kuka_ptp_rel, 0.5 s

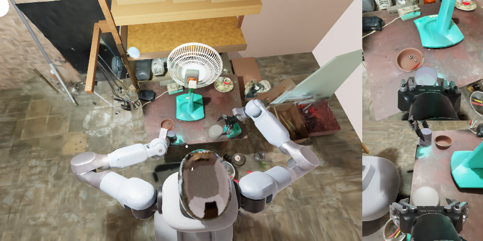R joints -13 30 -25 88 16 -10 -74, 442 -209 81, -5 57 -82, 100 9 1, 102. L joints 0 -31 61 -127 -105 21 -57, 417 117 68, 53 -19 -83, -33 -94 1, 61. Camera -34 52 1243, 43 -1 -90, -5 -100 -2

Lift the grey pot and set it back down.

R: PTP_REL {A1 0.31, A2 1.03, A3 -4.21, A4 -1.61, A5 0.36, A6 1.78, A7 3.71}
R: GRIP(98.5)
L: PTP_REL {A1 -2.33, A2 13.83, A3 -0.79, A4 5.79, A5 5.98, A6 6.09, A7 20.61}
L: GRIP(21.0)
